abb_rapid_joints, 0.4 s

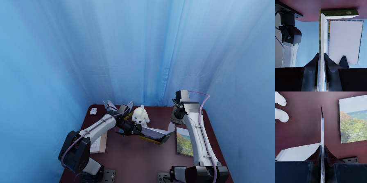R joints 2 77 83 -73 4 19, 263 -221 224, 40 -5 -91, -29 -95 -8, 3. L joints -25 86 59 -49 46 -108, 206 -29 163, -16 -72 -67, 97 -22 1, 8. Camera -115 -22 881, 69 4 -72, 5 -100 -1
T_ROB_R: MoveAbsJ [2.1,76.6,83.1,-72.8,3.8,19.1], vmax, fine, tool0;
T_ROB_R: g_MoveTo 2.5;
T_ROB_L: MoveAbsJ [-25.2,85.6,58.8,-49.3,46.1,-108.2], vmax, fine, tool0;
T_ROB_L: g_MoveTo 8.0;

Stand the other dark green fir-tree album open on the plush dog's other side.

T_ROB_R: MoveAbsJ [1.9,77.0,83.9,-72.8,4.4,19.5], vmax, fine, tool0;
T_ROB_R: g_MoveTo 0.0;
T_ROB_L: MoveAbsJ [-25.3,85.7,59.1,-48.8,46.2,-109.0], vmax, fine, tool0;
T_ROB_L: g_MoveTo 0.0;
